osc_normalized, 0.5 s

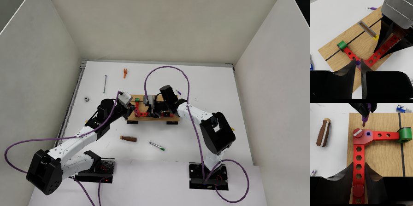R 289 38 99, -5 87 -50, 100 5 -1, 22. L 299 113 167, 71 -62 -34, -65 -76 3, 9. Camera -108 -23 984, 47 2 -88, 5 -100 0

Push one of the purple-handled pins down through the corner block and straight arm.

[-0.005, 0.002, 0.001, 0.000, 0.000, 0.000, 0.76, 0.001, 0.003, -0.024, -0.007, 0.002, -0.002, 1.00]
